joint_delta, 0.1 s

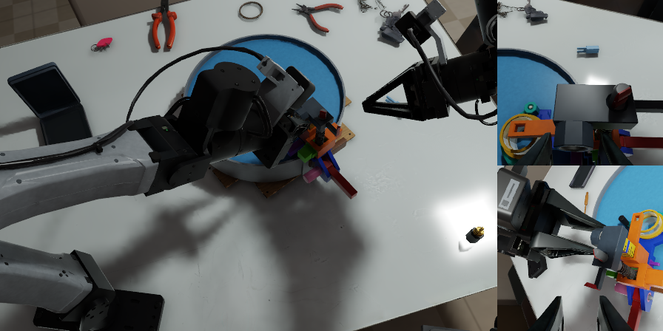R joints 12 93 74 -57 -63 -28, 286 -88 231, -6 89 -45, 72 -27 -64, 24. L joints -44 79 43 4 1 1, 292 19 166, 60 -59 -54, -71 -71 -1, 31. Camera -88 -1 737, 46 12 -88, 13 -99 -7

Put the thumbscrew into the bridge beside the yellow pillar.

R491483482503527491501 L500467491476499501499
